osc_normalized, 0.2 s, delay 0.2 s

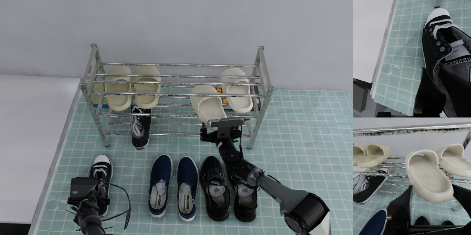R 458 -34 236, 92 15 -36, 16 -99 0, 90. L 224 433 66, 54 26 -80, 11 -96 -24, 34. Camera -191 85 1126, 60 3 -80, 4 -100 0

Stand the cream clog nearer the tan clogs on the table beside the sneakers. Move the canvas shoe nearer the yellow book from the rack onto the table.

[-0.003, 0.003, 0.000, 0.000, 0.000, 0.000, -0.49, 0.003, 0.001, 0.003, 0.000, 0.000, 0.000, 0.33]
